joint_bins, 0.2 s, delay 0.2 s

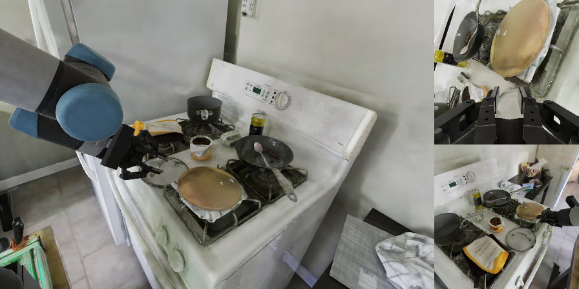R joints -186 -97 134 3 93 -115, 399 80 129, 76 -13 -64, -64 -36 -68, 27. Camera 221 -357 492, 55 64 -54, 78 -62 7

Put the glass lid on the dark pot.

128 135 127 125 114 70 82
